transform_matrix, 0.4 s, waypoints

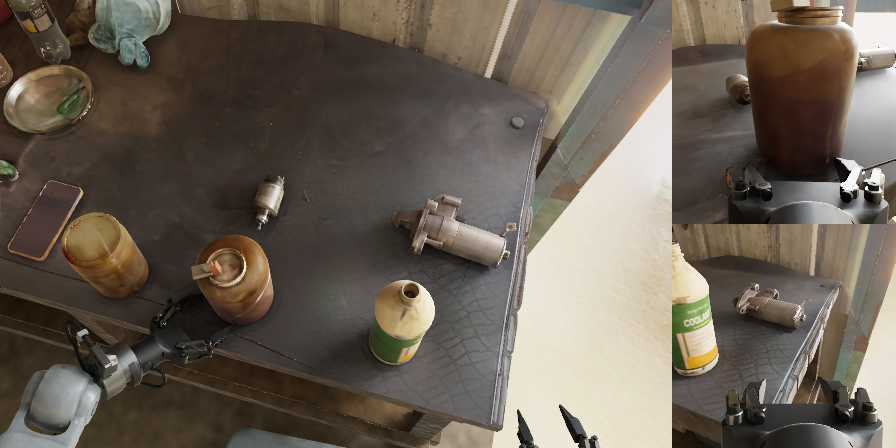R 316 -307 110, 83 25 -50, 29 -96 1, 64. L 407 232 18, 75 -55 -38, -59 -81 0, 78. Camera 118 -34 1008, 45 8 -89, 19 -98 0
right matrix: 0.470 0.294 0.832 0.316 0.155 -0.956 0.250 -0.307 0.869 0.011 -0.495 0.110; gripper: 0.064
left matrix: 0.306 -0.592 0.745 0.407 -0.223 -0.806 -0.549 0.232 0.926 0.002 -0.379 0.018; gripper: 0.078

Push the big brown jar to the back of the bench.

right matrix: 0.450 0.294 0.843 0.332 0.137 -0.956 0.260 -0.254 0.882 -0.002 -0.471 0.080
left matrix: 0.300 -0.597 0.744 0.421 -0.226 -0.802 -0.553 0.221 0.927 -0.002 -0.375 0.020; gripper: 0.077
